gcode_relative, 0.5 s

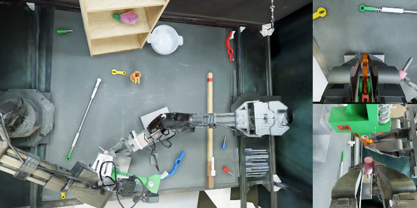R -127 169 110, -52 84 -16, -7 15 99, 12. L -176 226 106, 5 11 -99, 96 -28 1, 7. Camera -4 200 850, 6 -26 -96, -1 -97 26

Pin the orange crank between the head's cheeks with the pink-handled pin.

T1 G91 G1 X0.0 Y0.0 Z0.0 A0.0 B0.0 C0.0 S0.5
T2 G91 G1 X-0.1 Y-2.0 Z0.5 A0.2 B0.1 C0.1 S0.0
